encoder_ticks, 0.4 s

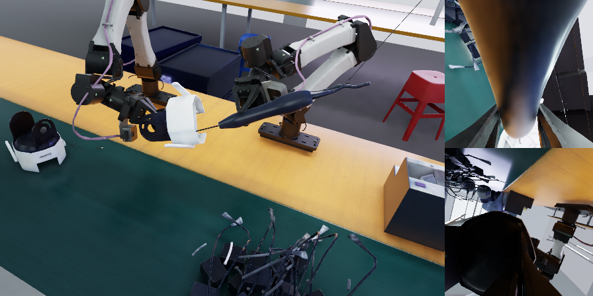R joints 18 109 68 -25 -71 95, 313 -9 157, -17 94 -30, -91 -27 -32, 3. L joints -42 43 22 -1 -48 -86, 269 207 217, 96 15 -26, 29 -31 90, 35. Camera 881 421 580, -75 -32 -58, -44 90 7
2256,3289,2821,1759,1238,3131,3,1574,2539,2297,2032,1497,1065,35

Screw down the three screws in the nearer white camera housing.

2253,3289,2821,1759,1238,3132,0,1563,2558,2306,2038,1482,1062,0
